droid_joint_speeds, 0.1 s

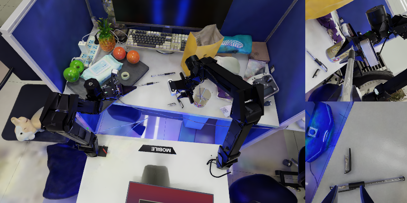R joints 26 105 81 -58 -24 -84, 301 -86 97, -9 41 -91, 94 34 6, 23. L joints -2 84 18 66 69 -59, 274 135 176, 33 -94 0, -46 -16 88, 8. Camera -176 14 894, 47 3 -88, 9 -100 1

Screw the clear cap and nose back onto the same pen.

[0.00, 0.10, 0.02, -0.01, 0.04, 0.04, 0.73, 0.00, 0.02, -0.02, 0.07, 0.00, -0.64, 1.00]
